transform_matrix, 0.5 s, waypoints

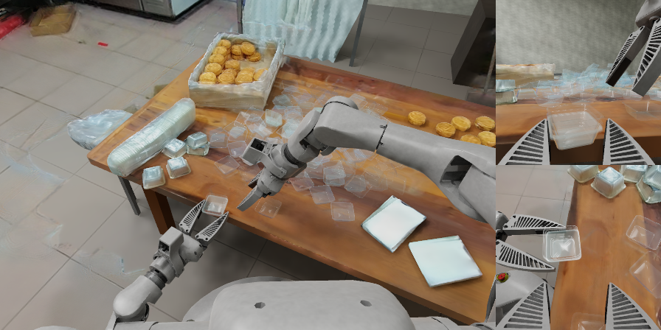R 540 44 75, 18 46 -87, 93 -37 -1, 76. L 530 144 19, 84 -54 -3, -54 -84 0, 73. Camera -58 38 848, 68 0 -73, -2 -100 -2
right matrix: 0.326 0.929 0.177 0.540 0.806 -0.371 0.461 0.044 0.494 -0.007 -0.869 0.075; gripper: 0.076
left matrix: 0.029 -0.538 0.843 0.530 -0.018 -0.843 -0.537 0.144 0.999 0.000 -0.034 0.019; gripper: 0.073

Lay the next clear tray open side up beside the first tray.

right matrix: 0.239 0.962 0.131 0.547 0.833 -0.272 0.482 0.120 0.500 -0.006 -0.866 0.074; gripper: 0.078
left matrix: 0.029 -0.539 0.842 0.530 -0.019 -0.843 -0.538 0.144 0.999 0.000 -0.034 0.020; gripper: 0.067
